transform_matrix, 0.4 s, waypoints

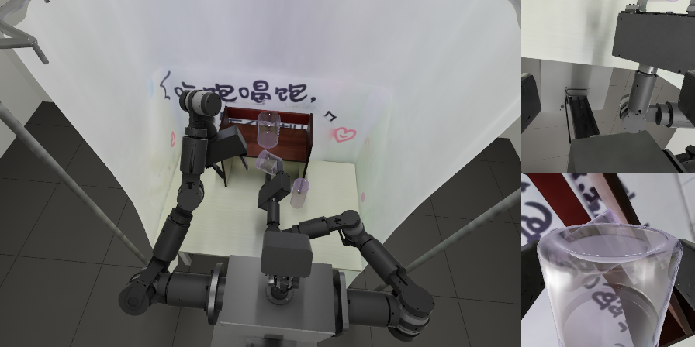R 525 33 309, 99 5 -9, -10 52 -85, 72. L 388 174 479, -6 -35 -93, 24 -91 33, 85. Camera -183 49 1310, 56 3 -83, 9 -100 2
right matrix: -0.011 -0.104 0.994 0.525 -0.854 0.519 0.045 0.033 -0.520 -0.849 -0.095 0.309; gripper: 0.072
left matrix: 0.969 0.241 -0.059 0.388 0.205 -0.913 -0.354 0.174 -0.139 0.331 -0.934 0.479; gripper: 0.085

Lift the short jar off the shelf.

right matrix: 0.004 -0.118 0.993 0.524 -0.722 0.687 0.084 0.044 -0.692 -0.717 -0.083 0.298; gripper: 0.068
left matrix: 0.969 0.240 -0.059 0.388 0.205 -0.913 -0.353 0.174 -0.139 0.330 -0.934 0.479; gripper: 0.086
